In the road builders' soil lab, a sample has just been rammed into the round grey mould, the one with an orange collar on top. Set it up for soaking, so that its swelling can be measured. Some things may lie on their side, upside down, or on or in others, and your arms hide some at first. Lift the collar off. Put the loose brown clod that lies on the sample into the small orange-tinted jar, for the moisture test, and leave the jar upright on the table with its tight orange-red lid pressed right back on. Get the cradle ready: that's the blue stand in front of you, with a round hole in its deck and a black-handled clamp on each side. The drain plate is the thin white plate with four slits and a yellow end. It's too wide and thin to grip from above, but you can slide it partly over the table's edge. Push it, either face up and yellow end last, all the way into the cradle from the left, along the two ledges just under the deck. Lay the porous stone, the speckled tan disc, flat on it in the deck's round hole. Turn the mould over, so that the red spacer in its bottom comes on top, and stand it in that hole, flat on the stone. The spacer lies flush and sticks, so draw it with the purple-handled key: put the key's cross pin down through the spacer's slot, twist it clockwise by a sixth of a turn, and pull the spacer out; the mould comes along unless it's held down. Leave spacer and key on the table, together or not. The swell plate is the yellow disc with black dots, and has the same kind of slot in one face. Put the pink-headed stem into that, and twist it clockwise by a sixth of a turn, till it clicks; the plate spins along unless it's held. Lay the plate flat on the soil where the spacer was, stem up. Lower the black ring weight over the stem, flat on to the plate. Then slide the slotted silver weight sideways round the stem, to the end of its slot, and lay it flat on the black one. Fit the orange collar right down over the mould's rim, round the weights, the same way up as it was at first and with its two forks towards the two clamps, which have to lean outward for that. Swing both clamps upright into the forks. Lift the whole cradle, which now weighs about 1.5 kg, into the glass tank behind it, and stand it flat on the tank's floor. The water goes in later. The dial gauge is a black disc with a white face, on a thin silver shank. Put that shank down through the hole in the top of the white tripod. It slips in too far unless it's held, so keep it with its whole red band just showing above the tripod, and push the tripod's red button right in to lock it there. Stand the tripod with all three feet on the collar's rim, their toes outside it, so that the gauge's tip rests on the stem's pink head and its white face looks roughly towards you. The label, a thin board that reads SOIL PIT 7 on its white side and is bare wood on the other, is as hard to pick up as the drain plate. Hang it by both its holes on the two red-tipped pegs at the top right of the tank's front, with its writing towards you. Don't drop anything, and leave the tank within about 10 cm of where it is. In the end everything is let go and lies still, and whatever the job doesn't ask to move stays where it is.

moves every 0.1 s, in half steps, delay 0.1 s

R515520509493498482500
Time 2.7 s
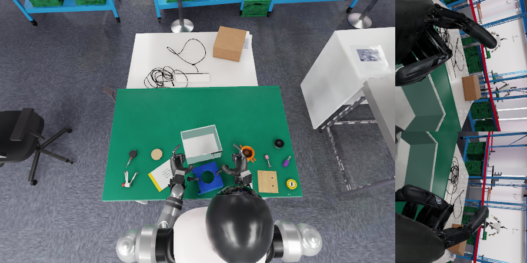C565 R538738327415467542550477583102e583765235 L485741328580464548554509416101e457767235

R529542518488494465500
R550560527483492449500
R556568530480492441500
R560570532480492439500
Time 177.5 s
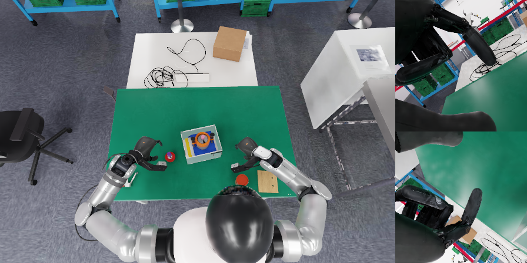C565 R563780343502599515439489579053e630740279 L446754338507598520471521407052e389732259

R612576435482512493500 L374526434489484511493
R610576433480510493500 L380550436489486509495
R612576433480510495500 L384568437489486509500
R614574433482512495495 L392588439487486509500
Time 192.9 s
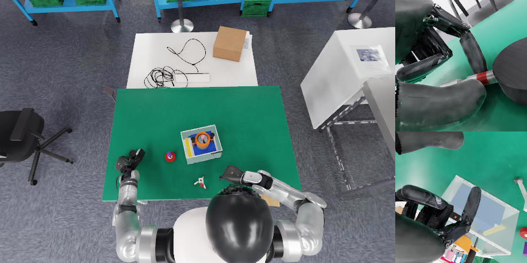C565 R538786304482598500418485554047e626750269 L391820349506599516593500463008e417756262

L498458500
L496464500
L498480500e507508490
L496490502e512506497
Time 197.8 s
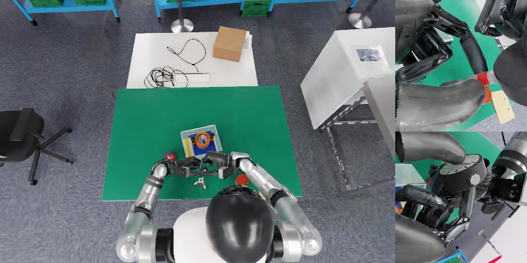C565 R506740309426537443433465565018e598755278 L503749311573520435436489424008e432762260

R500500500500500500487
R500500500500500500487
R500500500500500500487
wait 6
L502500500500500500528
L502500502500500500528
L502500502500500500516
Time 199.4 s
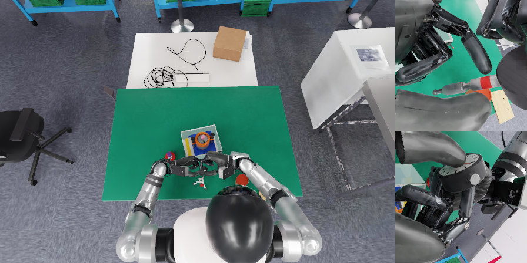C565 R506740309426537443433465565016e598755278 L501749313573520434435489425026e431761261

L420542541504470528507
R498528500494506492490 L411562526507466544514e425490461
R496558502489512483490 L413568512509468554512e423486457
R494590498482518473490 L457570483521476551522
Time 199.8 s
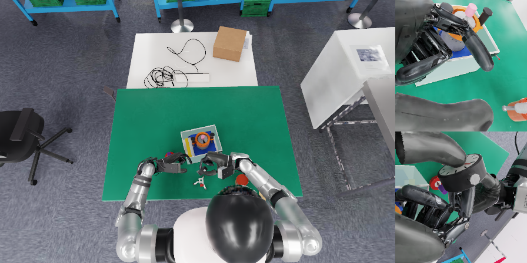C565 R506743310426538445433469568016e598756277 L486757320577540450455479413038e421759258

R492604501478522467490 L507574457531484544518
R494602496478520469490 L545588445528474526515
R494590496480516473490 L557604450523456513509
R494566496485512481490 L561610450516450505506
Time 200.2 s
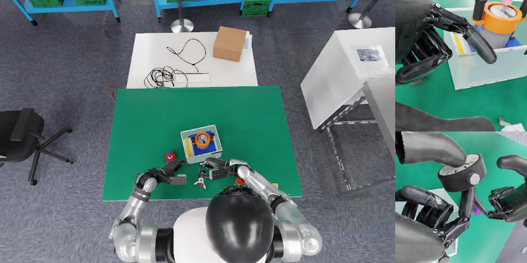C565 R505763310428547450440494580016e598759271 L487774314570568478480490403059e418761243

R494544496491508487490 L555604456514450503500
R496522496496504494490 L540582467508462501500
R498506496 L530560474502474500500
L513528491502486500500
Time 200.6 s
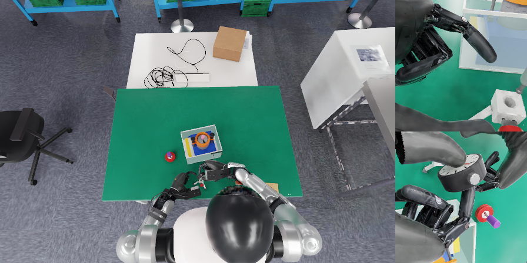C565 R504770310429551450444503583016e596760269 L496792308570571508511500401061e431765224

L506510494
hold
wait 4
R500510500498502500490
R500522502498504502490
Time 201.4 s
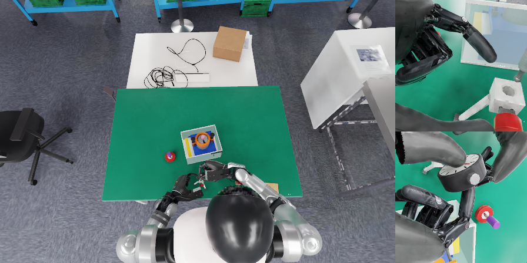C565 R504771310429550450444503583016e596760268 L498794307570571511515500401061e434765222

R500528500
R500528498
R500528498
R500528498
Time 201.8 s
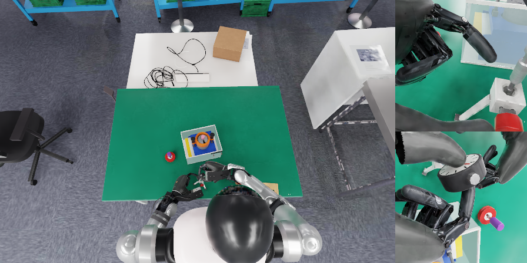C565 R504775310428549451446503584016e596761267 L498794307570571511515500401061e434765222

R500530498
R498532498
R500534498
R500532500
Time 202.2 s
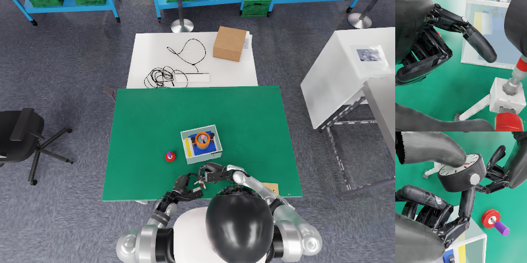C565 R504781310428549451446503584016e595761267 L498794307570571511515500401061e434765222

R500530500
R500526500
R500514502
R500504502
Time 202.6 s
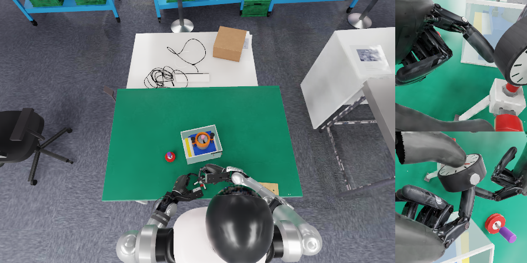C565 R504787310428549451446503584016e594761267 L498794307570571511515500401061e434765222

hold
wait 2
L514514501
L528528502
L536528502
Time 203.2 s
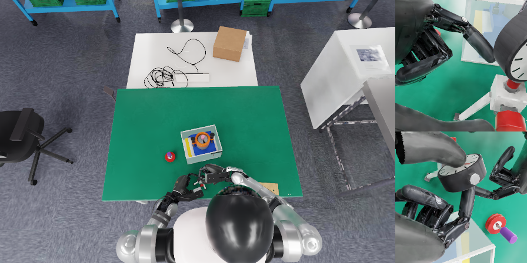C565 R504787310428549451446503584016e594761267 L499797307569571511515500401061e435766222

L534526504
L520514503500500500465
L510502501500502500465
L504496502500500500485
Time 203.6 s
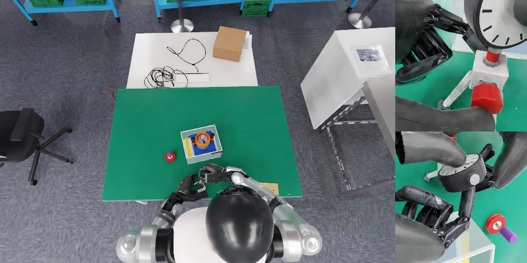C565 R504787310428549451445503584016e594761267 L503801307569571511515500401041e440766225

L504498500
hold
hold
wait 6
L502500500500502500535
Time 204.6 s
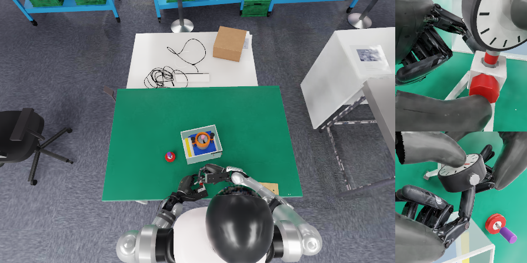C565 R504787310428549451445503584016e594761268 L504801308569571511515500401035e440766225

L500500500500502500535
L498500502500500500518
L496500504
L496500504
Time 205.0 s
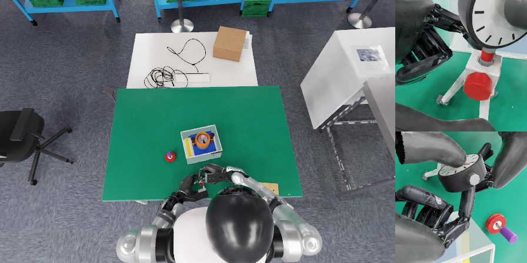C565 R504787310428549451445503584016e594761268 L504801307570571510514500401060e439766225

L496500502
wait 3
L480482497
L460462497
L431452510500510504500
L409448524502520506500
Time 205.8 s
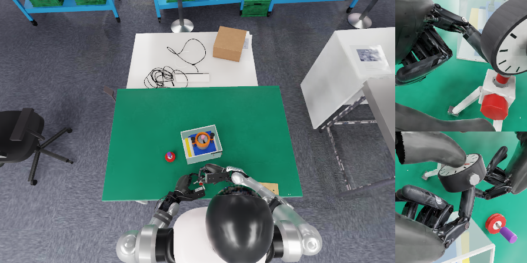C565 R504787310428549451445503584016e594761268 L499796307570571509513499401060e434765225

R500478500 L407432552510530507500
R500456500 L420422567512536507500
R501436508 L443412586519526509500
R501428514500502502490 L460412593523514513500
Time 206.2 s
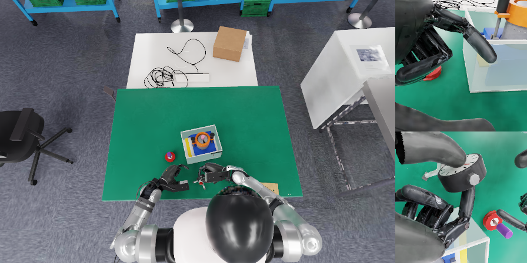C565 R504781310428549451446504584016e595761268 L482782317568574498492505400060e419762236

R502418534502506502490 L482418589521510511500
R503412548502508500490 L490424587519508509500
R502408556502510502490 L503442574514506507500
R502408556502510502490 L512458563510504505500
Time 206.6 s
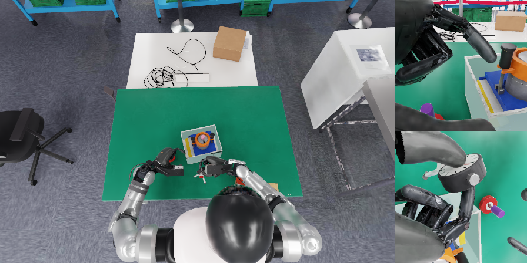C565 R504766318426549454450505586016e595759271 L478766335562578504485517403060e415758254

R502414558502512502490 L517476543506504504500
R500414562502512502490 L516484531
R500416566502512502490 L511496513
R502418570502512502490 L506498504
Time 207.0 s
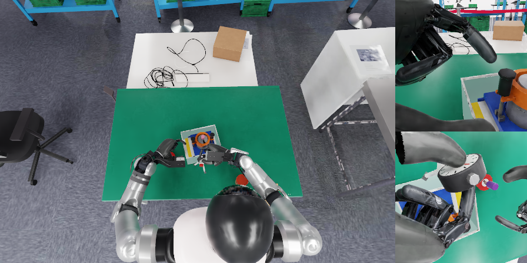C565 R505749330422549461458505591016e591755279 L480761343561579506483521404060e417756263

R503424572502512502490
R503428576502514502490
R503434582502516502490
R504440586502516502490e494444557
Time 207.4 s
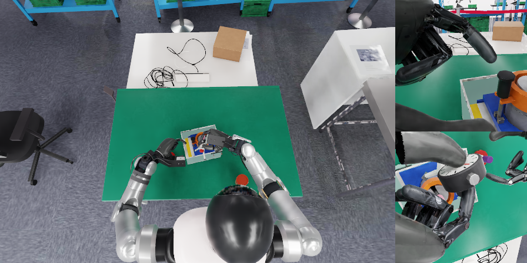C565 R506735345419549469467504594016e587747288 L481761344561579506482521404060e418756264

R502452590502516500490e495440554
R506464594502518498490
R503494572500514500490
R499518548500508502490
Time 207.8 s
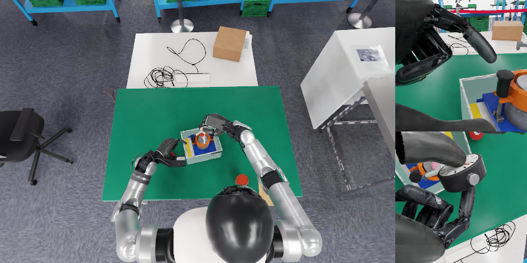C565 R507728363415549480479504598016e585737298 L481761344561579506482521404060e418756264

R499536522
R498536506
R498522498
R498512498
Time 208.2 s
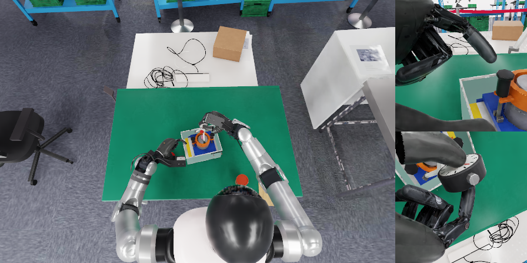C565 R507733368415549482481503598016e584735299 L481761344561579506482521404060e418756264

hold
Re508496503
Re508496503
hold
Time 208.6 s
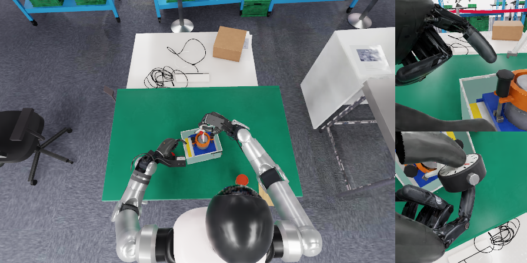C565 R507735368415549482481504598016e584736299 L481761344561579506482521404060e418756264

hold
hold
hold
hold
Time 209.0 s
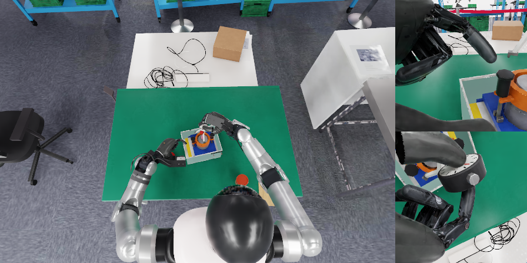C565 R507735368415549482481504598016e585735299 L481761344561579506482521404060e418756264

hold
hold
R498508500498494498490
R496516498498488498490
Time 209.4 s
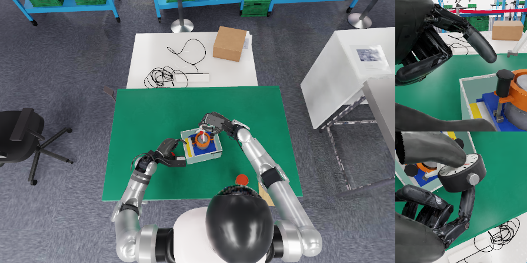C565 R507735368415549481480504598016e585735299 L481761344561579506482521404061e418756264

R496530498498490498490
R496540498
R498528498
R498512496
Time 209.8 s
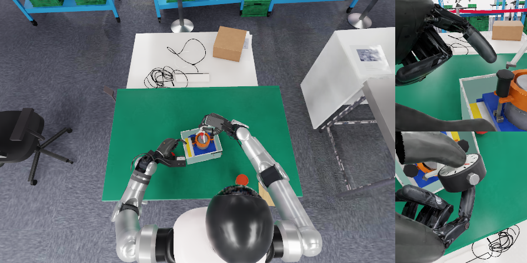C565 R507740368416550476476505597016e584733300 L481761344561579506482521404061e418756264

R496502496
R496502498
R496502498
hold
hold
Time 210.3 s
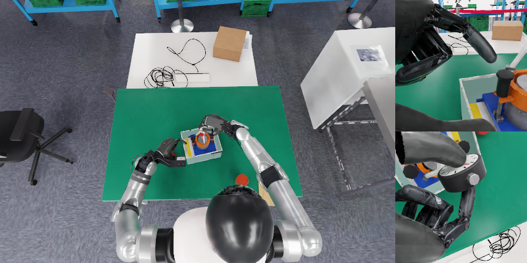C565 R507741368416550476476505597016e584734300 L481761344561579506482521404061e418756264

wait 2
R500510498
R502518498
R502522500
R502520502
R500516500
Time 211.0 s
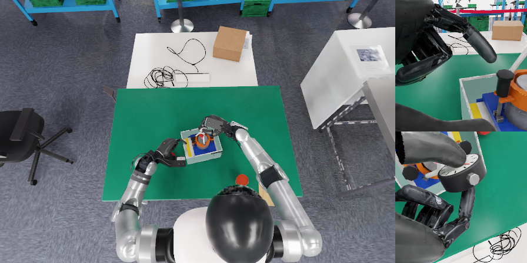C565 R506744368416550476475505597016e584734299 L481761344561579506482521404061e418756264

R500514498
R500510500
R500506500
hold
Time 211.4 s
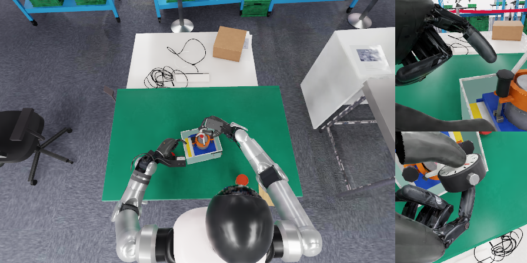C565 R507746368416549476475505597016e583734299 L481761344561579506482521404061e418756264

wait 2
R500502500
R500504500
R500504502498500500540
R498504504498500500540
R498500504500500500540
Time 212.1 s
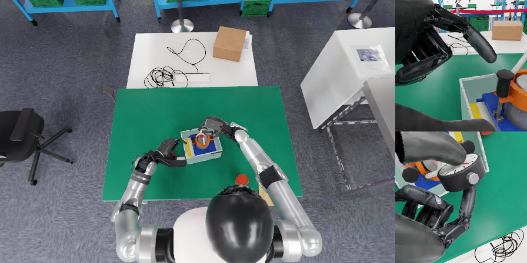C565 R506747368416549476476506597032e583734299 L481761344561579506482521404061e418756264

R500498502500500500529
R522486507500500500520
R545474511500500500509
R580488495490506505500
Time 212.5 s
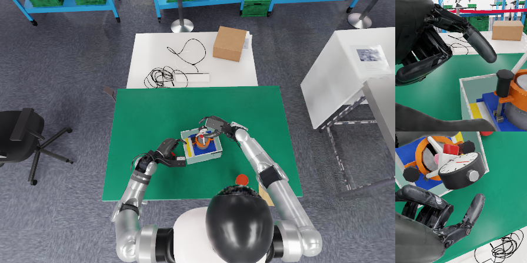C565 R508746368416549475475507597069e585735299 L481761344561579506482521404061e418756264

R598508470481510509500
R613532447475514510496
R614532439475518510500
R616528436477522512500
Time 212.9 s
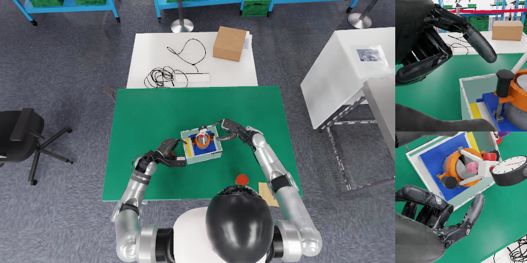C565 R527746361412540476482518597069e600744290 L481761344561579506482521404061e418756264

R616522436477524512500e602538407
R618514436477528512500e610520405
R620512436478528507500
R618508436481530509493
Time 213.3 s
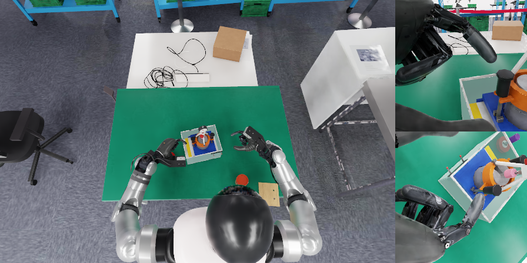C565 R550748349405527487497533594069e619752271 L481761344561579506482521404061e418756264

R618506436481532511493
R616506434481534513495e599460391
R616504434481534513500e601438393
R614508433479534509500
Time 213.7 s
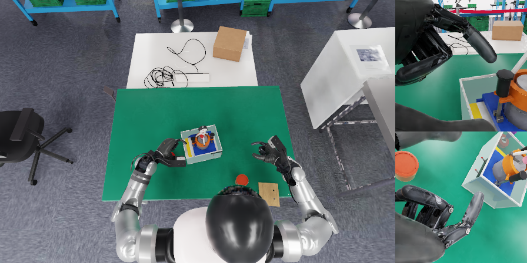C565 R574747337401515508514546588061e635749249 L481761344561579506482521404061e418756264

R612510433479536513500
R610514427479536517494e549424385
R609520425477538519494e533422386
R601532421473538518495
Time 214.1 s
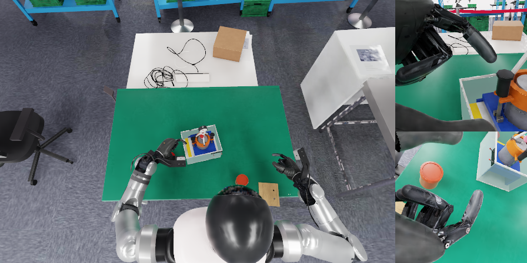C565 R597748323406505533529560574055e645737226 L481761344561579506482521404061e418756264

R599540421473540522500
R591554416472538526495
R583564413472538528500
R566582412470534526500
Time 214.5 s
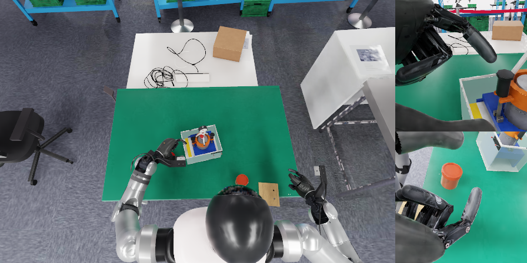C565 R616756308418498556534578553047e641730204 L481761344561579506482521404061e418756264

R553592412467530524500
R535604416467524522494e451502453
R523610416469518522494e454510467
R511616421469514520500
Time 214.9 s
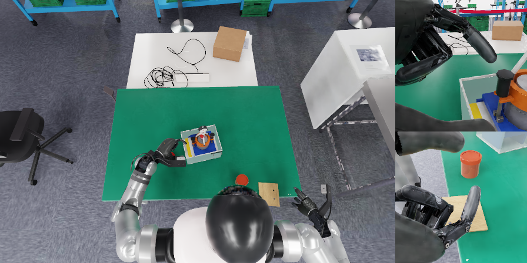C565 R626775290430499572527592527041e632728193 L481761344561579506482521404061e418756264

R505620426469512516500
R496622436471508514500
R493622446473504514500
R484614467475502512500
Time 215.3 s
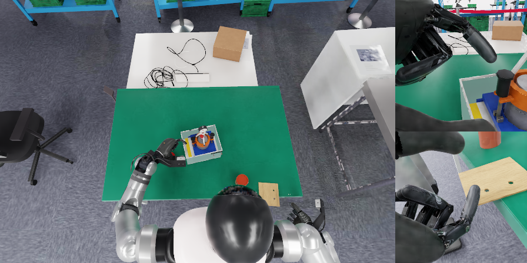C565 R626800275436508576517598504040e627732192 L481761344561579506482521404061e418756264

R479608481476502508500e478556533
R470570508482500505500e478548529
R466538526488502505500
R479512523
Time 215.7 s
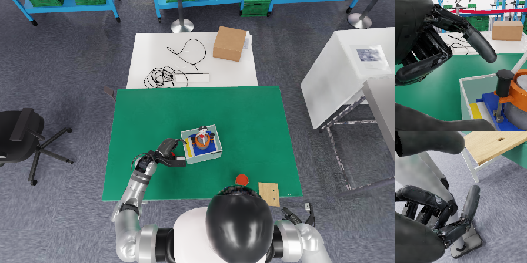C565 R622819272436517575512599488040e624740197 L481761344561579506482521404061e418756264

R491502511
hold
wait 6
R487502515
R476504528
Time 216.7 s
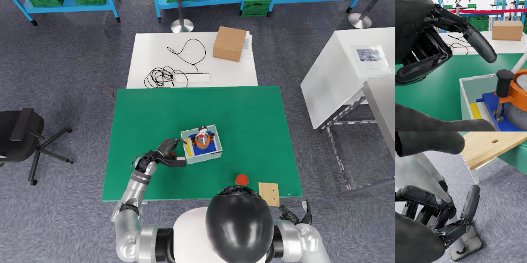C565 R619820275436517575511598487040e623743199 L481761344561579506482521404061e418756264

R470504534
R472504530
R483502519502502502462
R494500506502502502462
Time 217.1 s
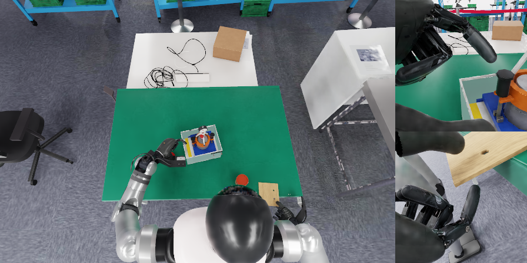C565 R614821280436517575511599487026e621746201 L481761344561579506482521404061e418756264

R500500500500500500491
hold
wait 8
R500478498 L498496476495494486496
R500454500 L499492452488486475500
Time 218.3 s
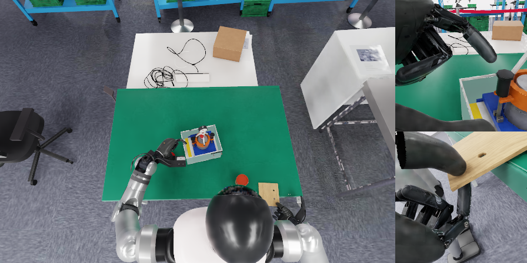C565 R614820281436517575511599487003e621746201 L481761343562578506483521404061e418757262

R488434497506498496500 L500496436484482467493
R474426494511494491500 L502494434482480465494
R443420492523484486500 L500494432482480463492
R417416493533476482500e502460464 L500494432484480463495
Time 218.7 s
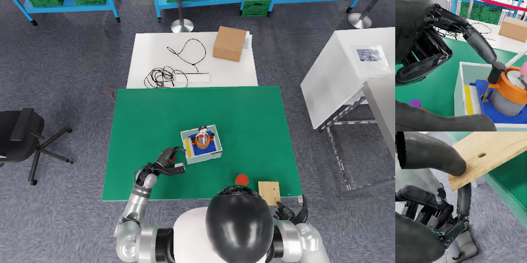C565 R610807281434515573517598495003e622740195 L481758331578562507500512401054e421762246

R398420501539470487500e507472480 L500496432482480463492
R396426509542464493500 L500494432480480463494
R395434521544462501500 L498494432482480465492
R392440531544462505500 L500494432482480465495
